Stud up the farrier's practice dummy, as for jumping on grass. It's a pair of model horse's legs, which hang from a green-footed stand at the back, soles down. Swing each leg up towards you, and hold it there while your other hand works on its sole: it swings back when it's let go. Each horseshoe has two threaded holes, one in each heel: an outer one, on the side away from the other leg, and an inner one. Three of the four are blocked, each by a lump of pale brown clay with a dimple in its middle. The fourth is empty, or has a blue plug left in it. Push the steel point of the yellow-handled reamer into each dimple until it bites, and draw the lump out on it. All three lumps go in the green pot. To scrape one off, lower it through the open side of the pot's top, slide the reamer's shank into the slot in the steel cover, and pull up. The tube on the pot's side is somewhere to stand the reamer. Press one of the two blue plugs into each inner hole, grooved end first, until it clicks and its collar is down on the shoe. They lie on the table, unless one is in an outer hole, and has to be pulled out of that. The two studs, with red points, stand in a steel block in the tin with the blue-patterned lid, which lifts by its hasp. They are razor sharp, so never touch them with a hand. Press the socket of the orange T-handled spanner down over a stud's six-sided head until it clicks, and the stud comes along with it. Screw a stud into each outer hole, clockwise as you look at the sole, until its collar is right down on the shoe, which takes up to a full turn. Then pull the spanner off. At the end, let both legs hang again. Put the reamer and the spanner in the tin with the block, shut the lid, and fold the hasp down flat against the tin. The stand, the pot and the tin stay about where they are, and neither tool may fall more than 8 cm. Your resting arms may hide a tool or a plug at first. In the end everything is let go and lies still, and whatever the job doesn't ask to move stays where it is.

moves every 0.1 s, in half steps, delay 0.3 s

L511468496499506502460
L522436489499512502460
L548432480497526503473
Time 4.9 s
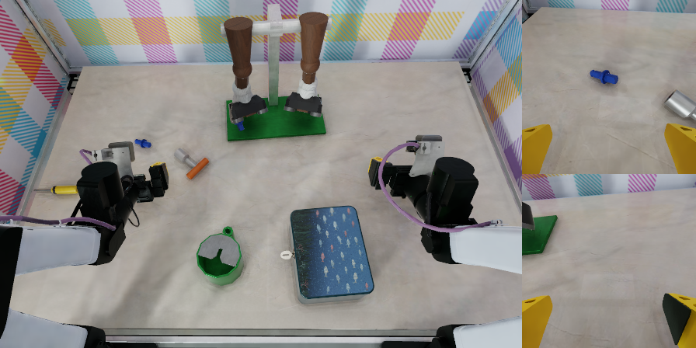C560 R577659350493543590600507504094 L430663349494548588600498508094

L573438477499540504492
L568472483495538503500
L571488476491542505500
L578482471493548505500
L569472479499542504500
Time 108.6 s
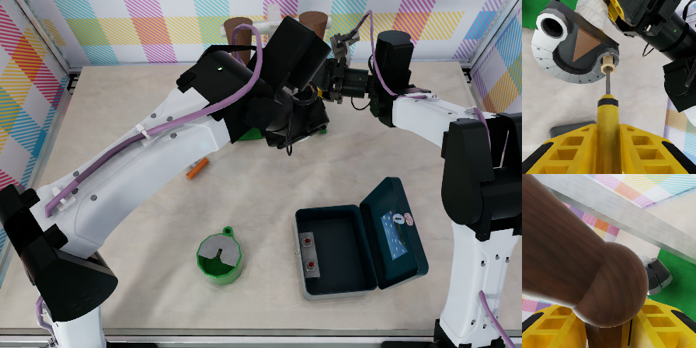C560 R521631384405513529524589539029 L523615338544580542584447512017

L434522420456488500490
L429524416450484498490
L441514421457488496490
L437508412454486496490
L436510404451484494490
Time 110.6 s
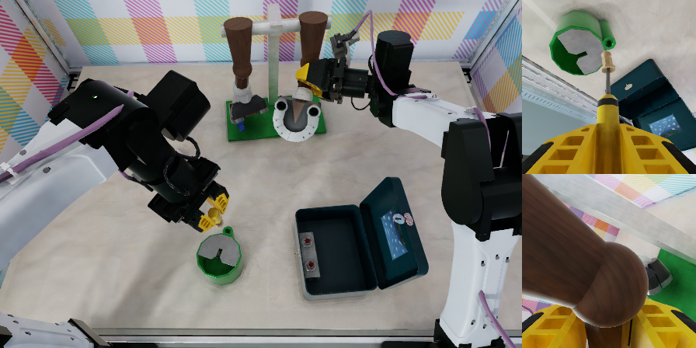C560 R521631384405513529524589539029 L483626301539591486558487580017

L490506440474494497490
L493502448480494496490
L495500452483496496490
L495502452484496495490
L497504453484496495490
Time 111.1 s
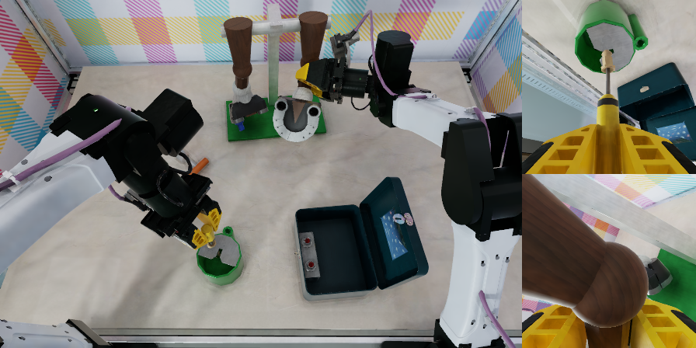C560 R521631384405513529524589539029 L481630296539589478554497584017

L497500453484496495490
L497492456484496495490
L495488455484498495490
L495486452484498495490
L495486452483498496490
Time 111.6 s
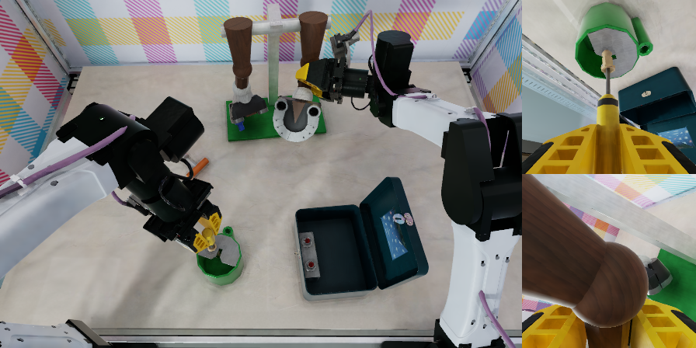C560 R521631384405513529524589539029 L481633295539589478554497584017

L495486452483498496490
L495486452483498496490
L495486452483498496490
L495486452483498496490
L493488455484498497490
L492492462486498499490
L493498474489498501490
L495502481490500502490
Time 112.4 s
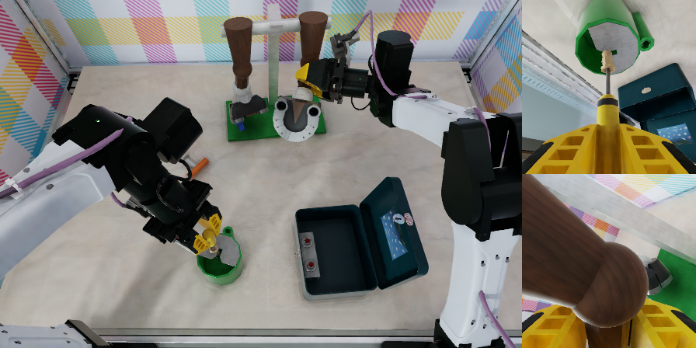C560 R521631384405513529524589539029 L481632294542588477553497585017

L495502483492500504490
L494502485492500504490
L494502485492500504490
L494502485492500504490
L494502485492500504490
L494502485492500504490
L495502488493500502490
L496502489
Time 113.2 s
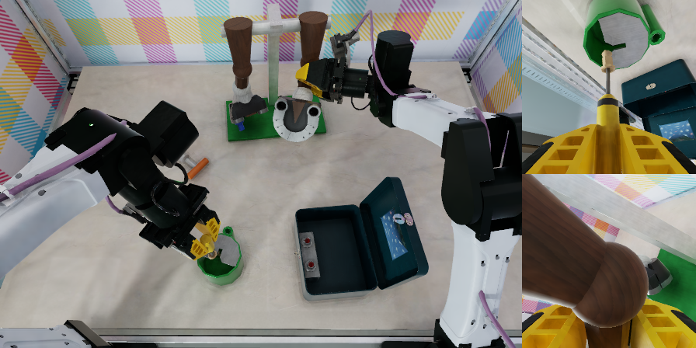C560 R521631384405513529524589539029 L480632292543587475552499585017

L496502489
L496502489
L496502489
L496502489
L496502489
L496502489
L496502489
L496502492
L497500495
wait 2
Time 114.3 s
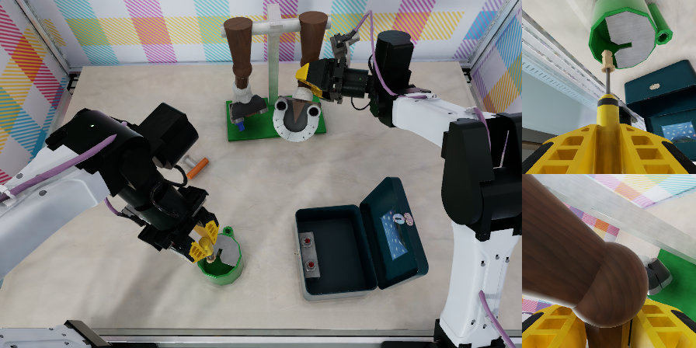C560 R521631384405513529524589539029 L480632291542586473552501585017

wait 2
L501506498
L501512498
L503514500
L505514504
L508514506507500495490
L511512509508500494490
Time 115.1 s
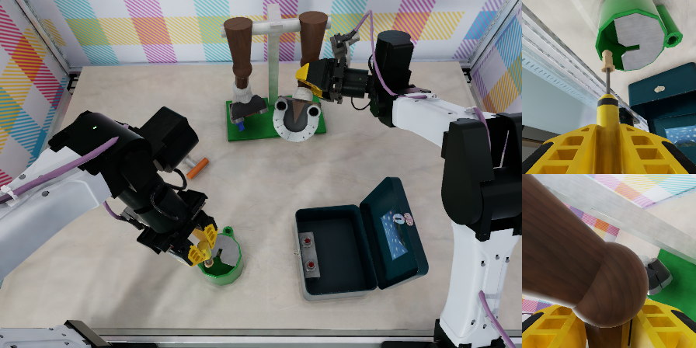C560 R521631384405513529524589539029 L479633289541586471552504585017

L511512512509500495490
L514512514509500495490
L513514513509500495490
L513516513509500495490
L513516513509500495490
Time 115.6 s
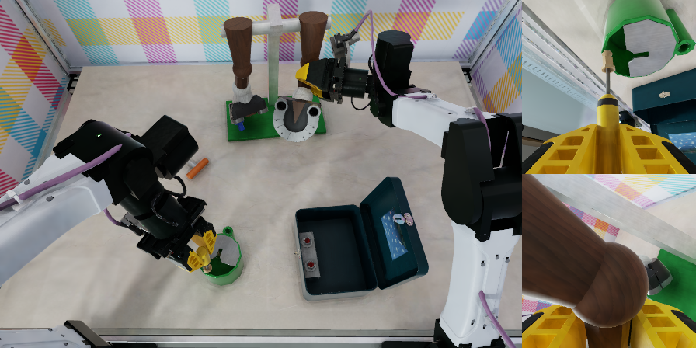C560 R521631384405513529524589539029 L478636288541586470552505585017

L513512516509500495490
L513514516508500494490
L511516514507502495490
L513516513507502495490
L511516514508502496490
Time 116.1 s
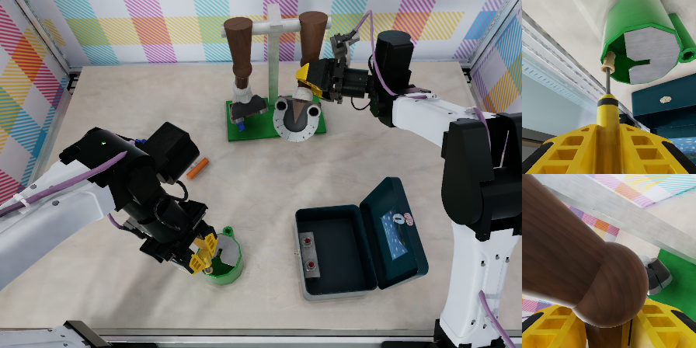C560 R521631384405513529524589539029 L479639288541586471551505586017

L511518514508502496490
L511516514507502495490
L510522513507502498490
L507528514507502498490
L507526514507502501490
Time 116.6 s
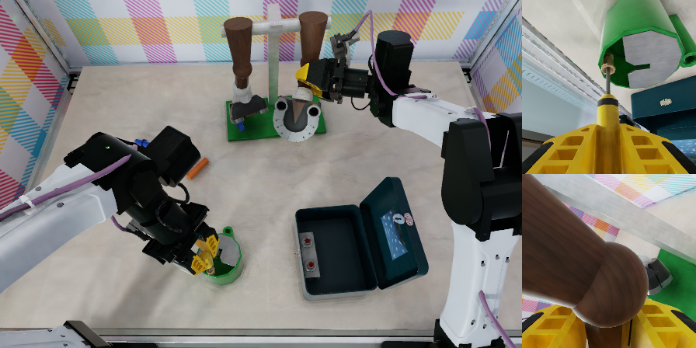C560 R521631384405513529524589539029 L479641288542586471551504586017

L507518514507502501490
L507512514506502499490
L508510519507502501490
L509510523507502501490
L510510526506502499490
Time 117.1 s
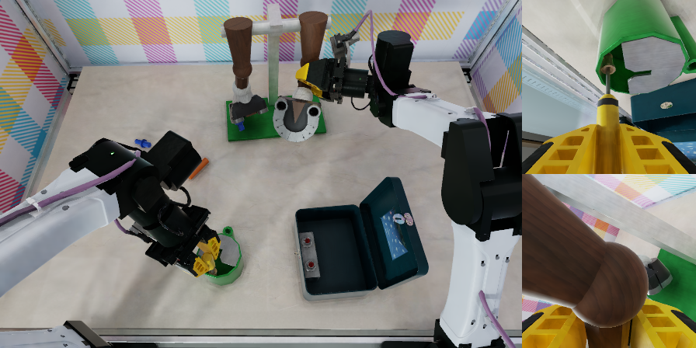C560 R521631384405513529524589539029 L479644288543586471551503586017

L513508531506502499490
L514508537507502501490
L516504537508502499490
L517500540510502498490
L517498545510502498490
L516498544510502498490
L516500544510502498490
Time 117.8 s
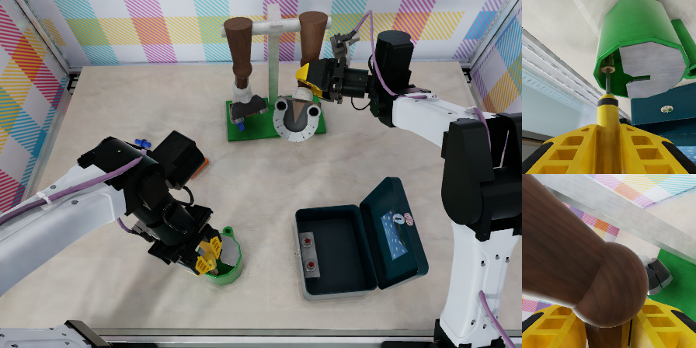C560 R521631384405513529524589539029 L480645289542585470551505586017

L514500543510502498490
L514500543510502498490
L512500539510502498490
L509500533510502498490
L509500530510502498490
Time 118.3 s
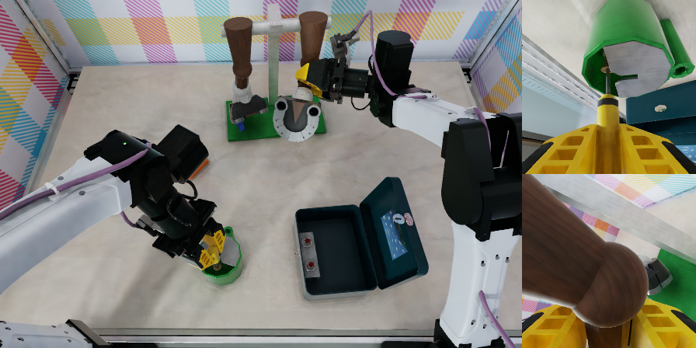C560 R521631384405513529524589539029 L481645291542585470551505586017

L509500530510504498490
L509500530510504498490
L509500530510502498490
L509500530510502498490
L509500530510502498490
L509500530510502498490
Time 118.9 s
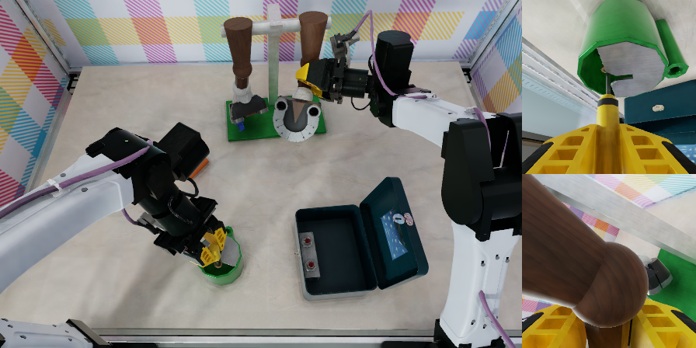C560 R521631384405513529524589539029 L481645292542585470551505586017

L509500530510502498490
L509500530510502498490
L507502526508502499490
L505502519507502501490
L504500514506502499490
L504500511
L502502510
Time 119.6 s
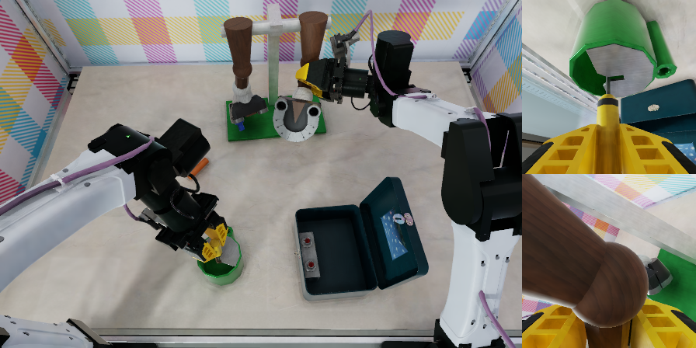C560 R521631384405513529524589539029 L482645294543586471551504586017

L502502510
L502502510
L504500508
L502500507
L502500507
L502500507
L502500507
L502500507
L501502506
L501500506
L502500504
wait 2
L500490503
L500478503
L500468503
L497464495
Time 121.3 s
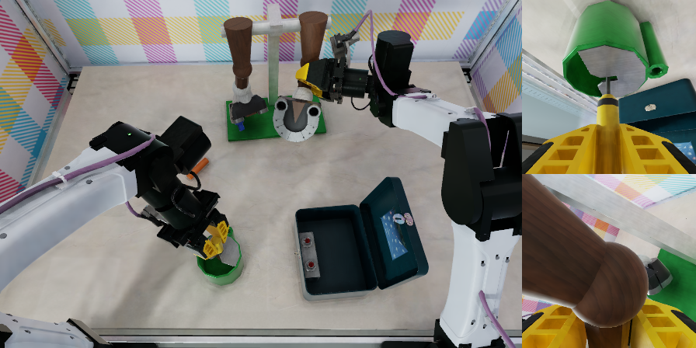C560 R521631384405513529524589539029 L482645295543586472552502585017

L496464492
L496462492
L496462492
L495462488
L490452481492500504490
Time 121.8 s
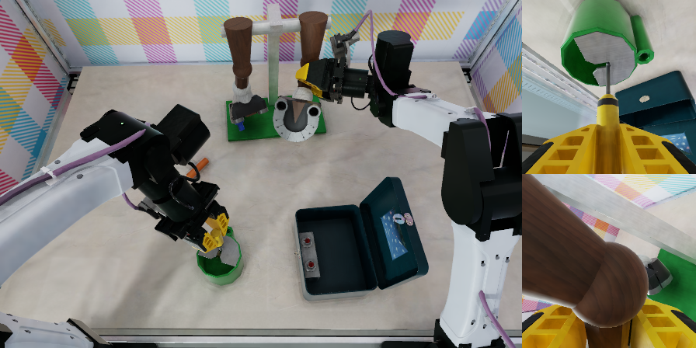C560 R521631384405513529524589539029 L483639297543586474552500585017

L488442480491500505490
L496460505491500505490
L503486525489500507490
L505512535486500507490
L503516525486500507490
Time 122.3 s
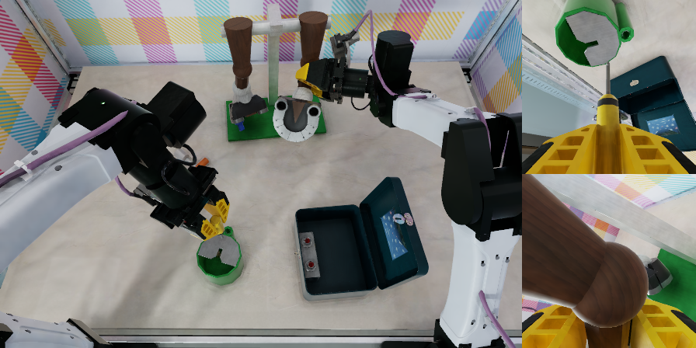C560 R521631384405513529524589539029 L485628299546586478552495585017

L498520509491502505490
L494520495492502504490
L493524489492502504490
L493524489492500504490
L493530489492500504490
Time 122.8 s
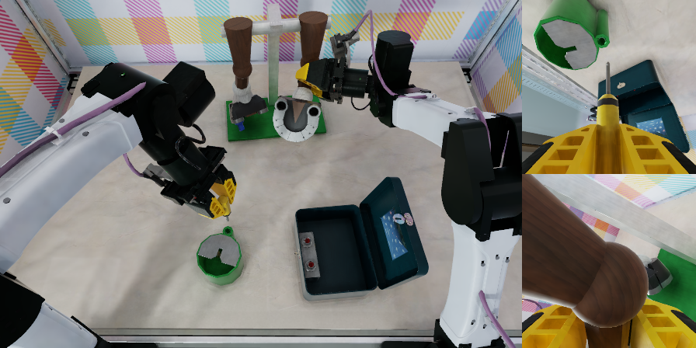C560 R521631384405513529524589539029 L487629307544586476552498586017

L493534489492500504490
L493536489495500503490
L495536491495500503490
L495534491
L496526492
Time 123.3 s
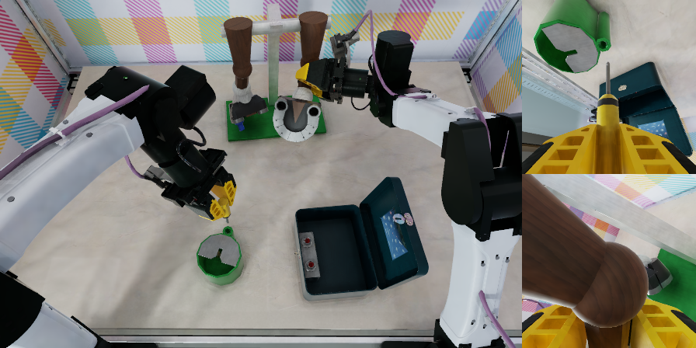C560 R521631384405513529524589539029 L487631307544586475552499585017

L495520491
L495516491
L495516488495500503490
L493516486495500503490
L493516486495500503490
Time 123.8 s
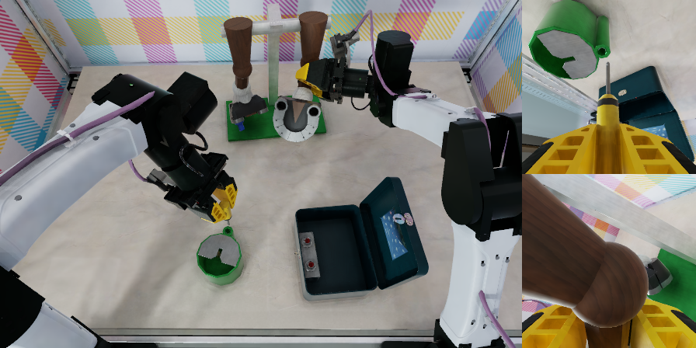C560 R521631384405513529524589539029 L487634307544586475552498585017

L493516486493500502490
L493514486493500502490
L493514486495500503490
L493514486495500503490
L493514486493500502490
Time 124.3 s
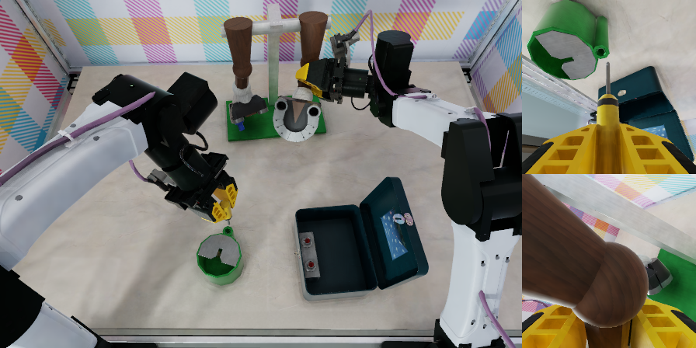C560 R521631384405513529524589539029 L487634308544586475552498585017

L493514486493500502490
L493514486493500502490
L493514486493500502490
L493514486492500504490
L495510488495500503490
L496504492
L496504492
L496504492
L496504492
L496504492
L498504493
L499502494
L498500496
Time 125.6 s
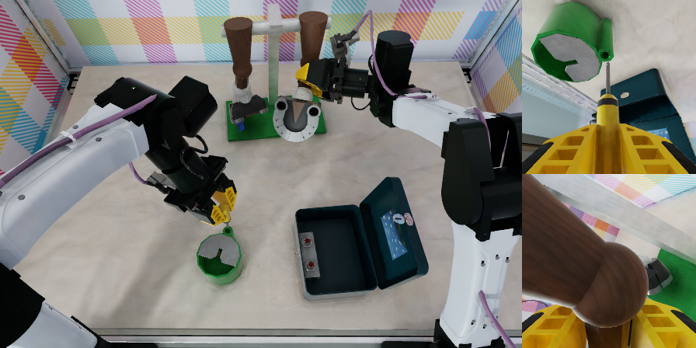C560 R521631384405513529524589539029 L486636307543586474552500585017

L498500496
hold
L500506497
L500512500498500499490
L500522503
L502528504
L503534505
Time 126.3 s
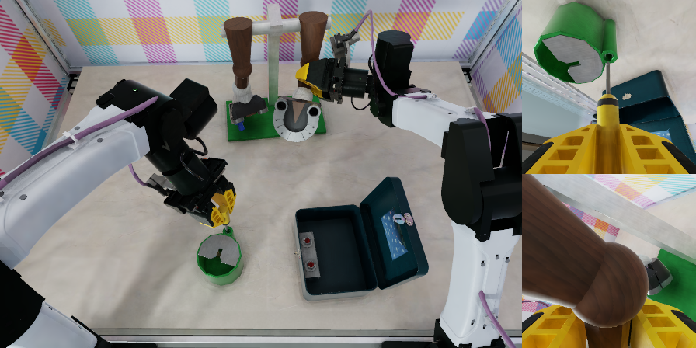C560 R521631384405513529524589539029 L486637306542586473552502585017

L503538505
L500538503
L500534503
L500530503
L500520503
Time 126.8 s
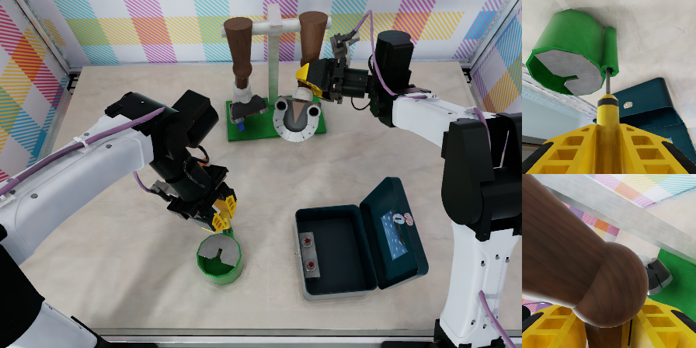C560 R521631384405513529524589539029 L486643306543586473552501585017

L500518503
L500520503
L500524503
L500526503
L500522503
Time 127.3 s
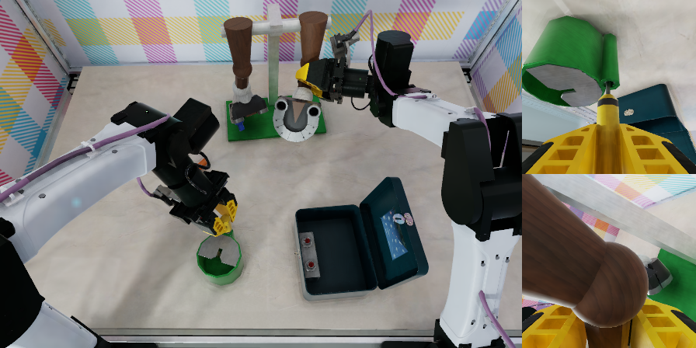C560 R521631384405513529524589539029 L486647306543586473552500585017

L500516503
L502510501
L502508501
L502508501
L502508501
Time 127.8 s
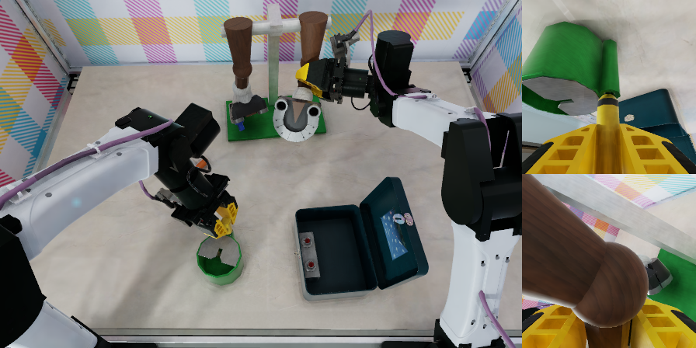C560 R521631384405513529524589539029 L486650306543586473552500585017

L502508501
L502508501
L502508501
L502508501
L502508501498498499531
L502508501500498500531
L502506501500500500523
L502496504
L502492504
L502492501
L502492501
L502492501
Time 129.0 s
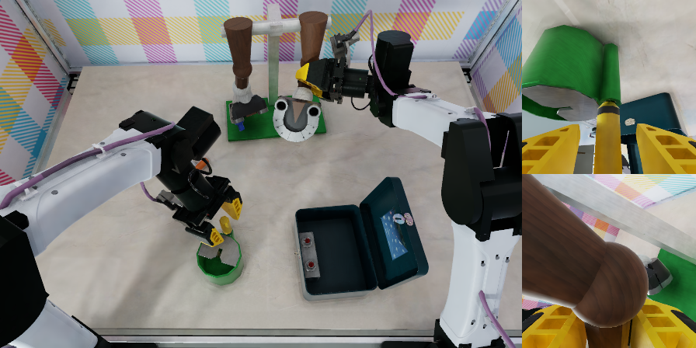C560 R521631384405513529524589539029 L486652306543586472552501585047

L502492501
L502492501
L502492501
L502492501
L502492501
L502492501
L502492501
L502492501
L502492501
L502492501
L502492501
L502492501
L502492501
L502492501
L500494500
L498494499
L498496499
L498496499
L498496499
L498496499
L498496499
L500496497
L498498496
L497498497
hold
L490470502
L482442506
L476428514499500502496
L468430510499500504500
L458470520502500520500
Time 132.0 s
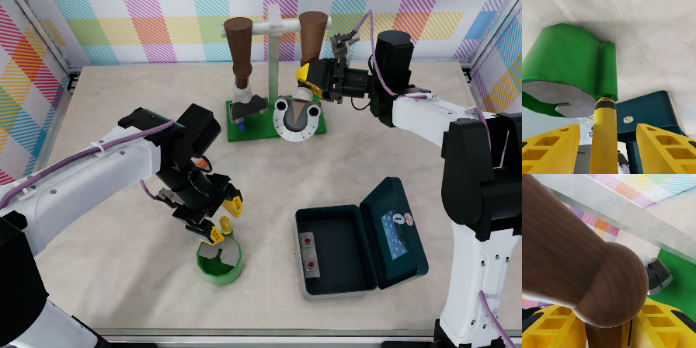C560 R521631384405513529524589539029 L486649307544586473552501585047

L448508535506500533500
L441542553512498546500
L436564566513496554500
L446562554509498546500
L442556558512496546500
